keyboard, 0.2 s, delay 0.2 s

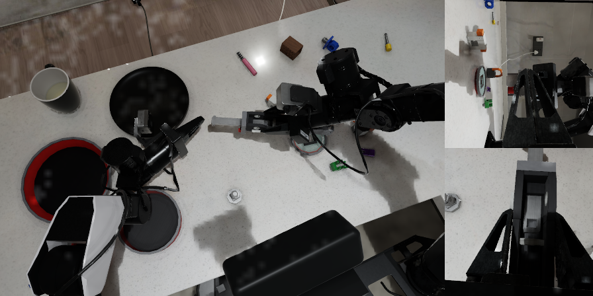R 98 593 257, -79 61 7, 9 0 100, 34. L -48 611 268, 74 -2 67, -2 -100 0, 0. Camera 718, 0 95 32, 100 0 0

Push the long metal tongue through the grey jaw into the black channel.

R> x34 L> d5 s1
